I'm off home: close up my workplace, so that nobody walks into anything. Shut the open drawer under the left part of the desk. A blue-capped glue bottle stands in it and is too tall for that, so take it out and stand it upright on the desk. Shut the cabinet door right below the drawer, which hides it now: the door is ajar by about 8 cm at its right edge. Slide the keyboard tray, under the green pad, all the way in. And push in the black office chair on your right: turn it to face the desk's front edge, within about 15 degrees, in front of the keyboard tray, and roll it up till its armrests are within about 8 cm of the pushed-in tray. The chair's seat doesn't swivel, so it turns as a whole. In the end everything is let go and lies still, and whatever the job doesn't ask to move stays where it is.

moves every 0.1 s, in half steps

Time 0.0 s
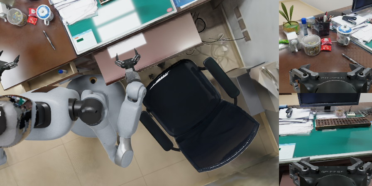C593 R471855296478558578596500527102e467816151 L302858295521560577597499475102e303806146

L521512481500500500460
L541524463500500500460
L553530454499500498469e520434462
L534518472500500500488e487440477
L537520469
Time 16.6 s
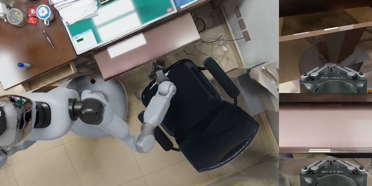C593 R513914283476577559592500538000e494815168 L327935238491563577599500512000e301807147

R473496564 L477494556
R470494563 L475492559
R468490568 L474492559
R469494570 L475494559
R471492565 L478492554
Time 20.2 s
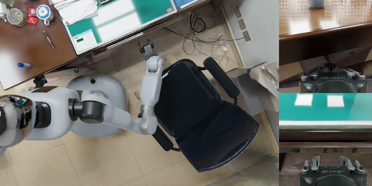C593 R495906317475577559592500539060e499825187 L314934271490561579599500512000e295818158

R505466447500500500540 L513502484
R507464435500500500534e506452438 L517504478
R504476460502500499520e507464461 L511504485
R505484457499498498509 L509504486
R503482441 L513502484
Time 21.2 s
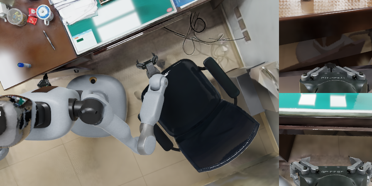C593 R498898290473577558591500542101e496810165 L321936265490561579599500512000e298817155

R503498452 L510504488
R504498455 L511508489
R503498441502496499500 L515510490
R504504421498494501500 L519512488
R507502450 L510506494
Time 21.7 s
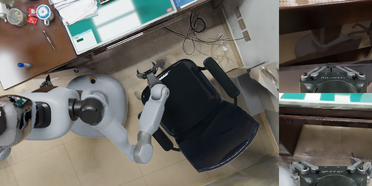C593 R498897277470576557589500546101e492803157 L324938262490561578599500512000e301818155

R509502451 L510508494
R506500438499496498500 L515512494500502500500
R507504422 L519516493500504500500e494510511
R506502455 L511510496e487508511
R507502450499498498500 L509510496500504500500
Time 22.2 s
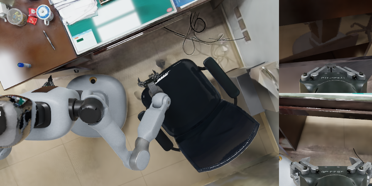C593 R499898263470577556588500548101e487797150 L327940261492561579599500510000e301820156

R506500438499494498500 L514512497
R508506420 L518516495500506500500
R507502452 L514510497
R507502450498498501500 L509512496
R507500440500494500500 L515514499500504500500
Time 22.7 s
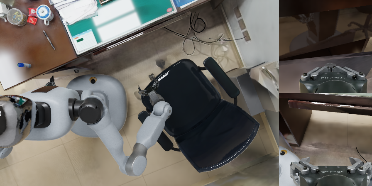C593 R500898249467577555585500552101e483791146 L330943260494561579600500507000e301822158

R512506420 L519518499e495514515
R509504450 L511512500e492510514
R507502450497498499500 L509512501500504500500
R506500438499494498500 L510514498501506502500
R510504419 L515518499
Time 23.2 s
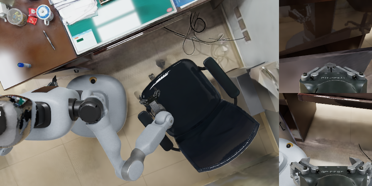C593 R501898233466577553584499555101e479786142 L333947261497561579600500504000e301825160

R509502450497500499500 L510512498
R507502450497498499500 L511512500500504500500
R507500440500494500500 L513514501
R510504419 L515518501500504500500
R509502450 L513512499e494508513
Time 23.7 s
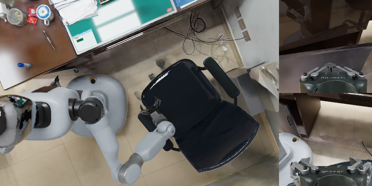C593 R502899219464578552582500557101e475781140 L336950261499561579600500502000e303827162

R507502450497498499500 L511512500498504501500e491508514
R507500440 L511514502
R510504421497496499500 L513518501500504500500
R506502448 L510512498
R507502450 L510512498
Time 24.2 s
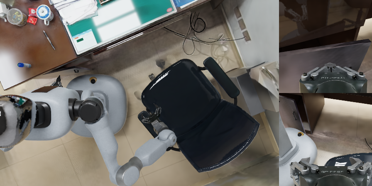C593 R503899206462578550580500560101e473779138 L338954261500561579600500499000e302830165

R506500438499496498500e480504493 L515516501500504500500
R509504424e477506492 L517516500
R511502455 L510512498500504500500
R508500465500500500500 L510510498e492508514
R503500464500496500500 L509510501e492508514
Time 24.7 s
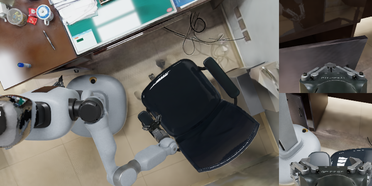C593 R503899193461578549578500562101e470780137 L342957261503561579600500497000e303832167

R505502462e486510497 L506508500500504500500
R503500469e483512496 L504508499
R507500480 L502506499
R506500483 L504504500
R503500486 L506504500
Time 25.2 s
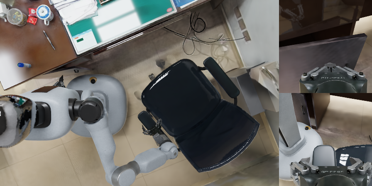C593 R504899187461579548578500563101e468781137 L342958261504561579600500495000e303833169

R501500487499498498500 L506504500
R501500487 L504502500
R503498486 L506502500
R503500486e493508498 L504502500e493504509
R503500490e493508498 L504502500e491502510
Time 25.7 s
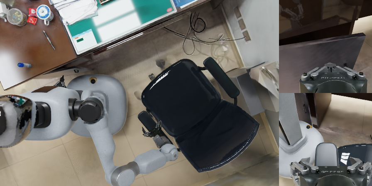C593 R504899184461579547577500564101e468781137 L343959261504561579600500495000e303834170

hold
hold
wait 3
R493518503 L490500523
R483536506499498498500 L480500544
R476544511500496500500 L476496561
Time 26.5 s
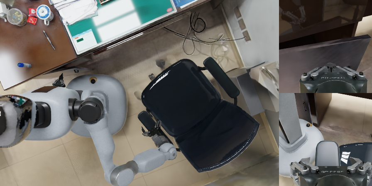C593 R502904184461580546576499565101e466785137 L341960266504561579600500495000e301835173

R479544512498496501500 L478496560
R487536511 L480496555
R491526510 L479494551
R493520505 L485496538
R495512504 L493498520
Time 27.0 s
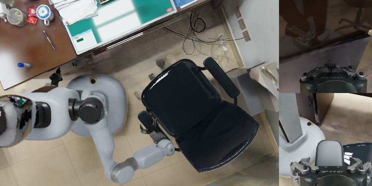C593 R500911186460580545575500566101e466790138 L336959277504561579600500495000e299837177

R497510503 L494498517
R498510501 L494500517
R496510501 L492498523
R498508501 L492498518
R497508503 L492498514
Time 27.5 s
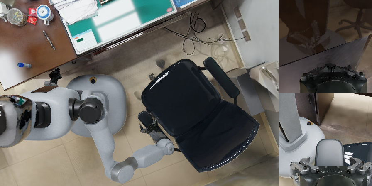C593 R499913186460580545575500566101e466792139 L335959281504561579600500495000e298838179

R499508503 L496500512
R497508503 L495498515
R498508501 L492496518
R498504501e509492501 L492496518
Re508490499 L491494516
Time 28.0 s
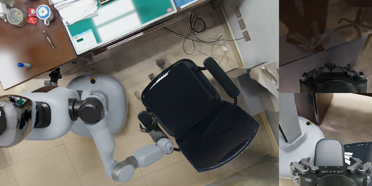C593 R499915187461580546575500566101e466793139 L335960281505562578600499494000e298838179

L491492516
L491492516
L491492516
L491492516
L491492516
L491492516
L491492516
R501500502500500500493 L498490488
R501500502500500500493 L506488459
R500500500500500500486 L511492455
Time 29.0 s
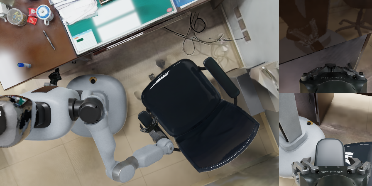C593 R499915187460580545575500566094e467792139 L335959277503561579600500495000e298836177

R500500500500500500486 L520494445
R500500500500500500486 L518486440
R500500500500500500486 L517492444
R498500505500502500486 L510484447
R495500508500504500486 L505470447
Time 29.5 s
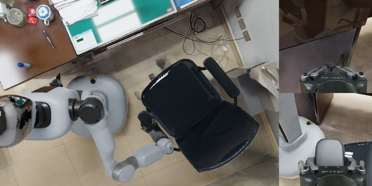C593 R499915187461580545576500565076e467792139 L337955263503561579600500496000e298831170

R495500508502504499486 L504478449
R491500514502504499493 L502474454e498468462
R488502520500504500493e499492496 L496462450e496458456
R488500520501504502493e504490499 L495470453
R483500524 L495468459
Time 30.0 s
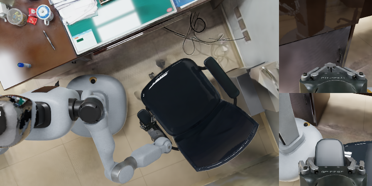C593 R498915190463580547578500562076e466790138 L337949250504561579600500495000e296823161

R481500529503504501490 L489460455
R480500527 L494470455
R475500535503504503490 L499486481
R471500547506506504490e500498500 L501494502e510494488
R466500558509508507490e503500501 L500496504e511496489
